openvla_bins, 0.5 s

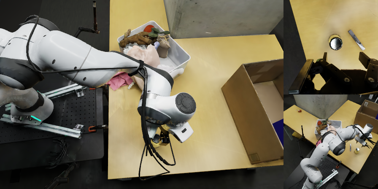R 91 174 847, -12 44 89, 9 -89 45, 80. Camera 1017, 1 -45 -89

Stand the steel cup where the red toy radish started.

done
